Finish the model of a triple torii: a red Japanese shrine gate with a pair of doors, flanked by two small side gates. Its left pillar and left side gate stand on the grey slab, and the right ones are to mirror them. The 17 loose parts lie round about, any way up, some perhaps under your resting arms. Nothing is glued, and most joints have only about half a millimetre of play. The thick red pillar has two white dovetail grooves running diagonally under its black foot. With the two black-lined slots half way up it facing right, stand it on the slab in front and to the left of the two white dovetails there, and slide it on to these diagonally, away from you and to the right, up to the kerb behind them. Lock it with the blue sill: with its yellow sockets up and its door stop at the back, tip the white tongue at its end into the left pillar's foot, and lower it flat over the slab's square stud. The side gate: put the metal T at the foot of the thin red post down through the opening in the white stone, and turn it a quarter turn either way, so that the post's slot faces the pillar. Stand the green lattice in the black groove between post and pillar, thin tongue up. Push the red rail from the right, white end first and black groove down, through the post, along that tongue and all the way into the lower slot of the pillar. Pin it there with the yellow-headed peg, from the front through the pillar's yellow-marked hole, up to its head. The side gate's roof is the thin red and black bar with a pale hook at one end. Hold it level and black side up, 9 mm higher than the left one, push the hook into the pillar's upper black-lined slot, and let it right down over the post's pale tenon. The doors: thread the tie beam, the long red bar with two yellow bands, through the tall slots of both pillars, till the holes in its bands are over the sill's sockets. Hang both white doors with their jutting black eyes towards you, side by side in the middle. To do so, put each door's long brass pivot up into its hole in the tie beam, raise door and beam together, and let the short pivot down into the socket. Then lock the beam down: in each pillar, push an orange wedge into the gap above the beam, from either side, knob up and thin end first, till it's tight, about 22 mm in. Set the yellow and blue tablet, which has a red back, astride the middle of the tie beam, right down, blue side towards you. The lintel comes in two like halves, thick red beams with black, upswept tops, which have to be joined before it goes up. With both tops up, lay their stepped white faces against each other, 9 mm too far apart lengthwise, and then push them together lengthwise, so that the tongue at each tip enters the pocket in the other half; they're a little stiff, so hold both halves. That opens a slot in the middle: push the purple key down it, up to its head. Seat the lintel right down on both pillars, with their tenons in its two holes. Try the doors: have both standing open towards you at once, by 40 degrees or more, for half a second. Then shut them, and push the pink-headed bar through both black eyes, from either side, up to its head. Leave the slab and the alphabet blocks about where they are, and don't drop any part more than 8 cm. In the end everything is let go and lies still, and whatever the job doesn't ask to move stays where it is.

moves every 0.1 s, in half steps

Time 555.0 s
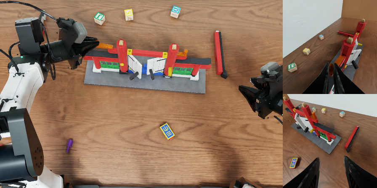C571 R574672316448553567582509557044 L469675351582534546549500413011

R512490508511488495500 L504504494
R510490509513488494500 L503502497
R510490509513488494500
R508492508511490495500
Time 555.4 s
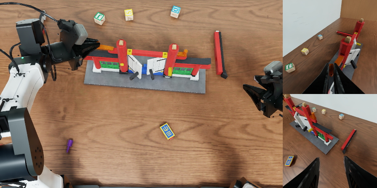C571 R577671317447552567579502561044 L470675350583533545548500412011

R505494507508492499500
R500496504505496502500
R497498503
R497498503
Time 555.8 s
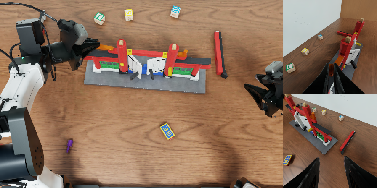C571 R577670317447551568578499562044 L470675350583533545548500412011

R497498503
R497498503
hold
hold
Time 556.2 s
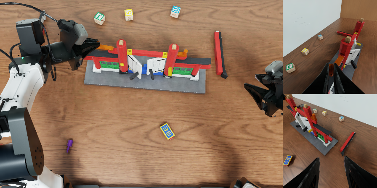C571 R577670318446550568578500563044 L470675350583533545548500412011

hold
hold
hold
hold
L501504502
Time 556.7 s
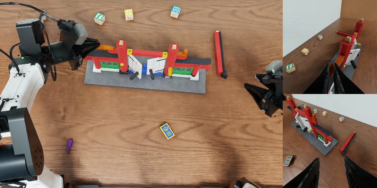C571 R577670318445550567578500563044 L470675350583533545548500412011

L502508504497498499490
L508508503
L512510502
L507510501
